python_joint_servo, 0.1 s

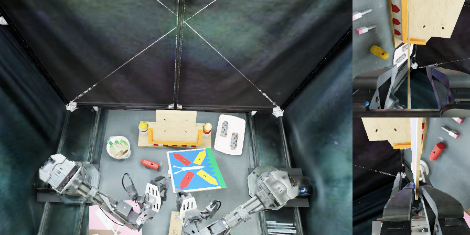R joints 32 19 -10 -58 95 -155, -65 -11 252, 81 30 -51, -52 -2 -85, 4. L joints -29 10 11 65 82 144, -17 30 225, 79 -41 -45, 51 3 86, 43. Camera -217 18 1244, 43 -2 -90, 2 -100 3
right.servo_j([0.557, 0.332, -0.167, -1.016, 1.658, -2.712])
right.gripper.move(0.004)
left.servo_j([-0.514, 0.167, 0.199, 1.126, 1.424, 2.506])
left.gripper.move(0.043)

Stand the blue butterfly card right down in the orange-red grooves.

right.servo_j([0.555, 0.329, -0.168, -1.021, 1.660, -2.718])
right.gripper.move(0.000)
left.servo_j([-0.486, 0.184, 0.205, 1.129, 1.391, 2.494])
left.gripper.move(0.044)
